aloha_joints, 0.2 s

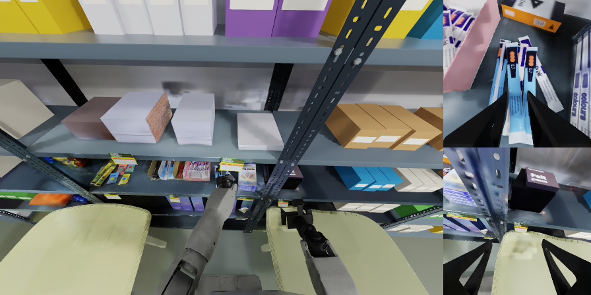R joints 32 -9 -4 118 0 -35 0, 413 -296 114, 79 -8 -61, 2 -99 16, 89. L joints 11 -1 -24 -71 36 28 -41, 645 43 20, 66 11 -74, 22 -97 5, 35. Torso joints -65. Base. Camera 157 60 842, 69 -1 -73, 0 -100 1
[0.184, -0.018, -0.423, -1.248, 0.621, 0.494, -0.714, 0.38, 0.553, -0.157, -0.068, 2.059, -0.008, -0.604, 0.000, 0.99, -0.065, 0.000, 0.000, 0.000]

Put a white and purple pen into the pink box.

[0.184, -0.016, -0.423, -1.248, 0.621, 0.494, -0.716, 0.40, 0.553, -0.157, -0.068, 2.059, -0.008, -0.604, 0.000, 1.00, -0.065, 0.000, 0.000, 0.000]
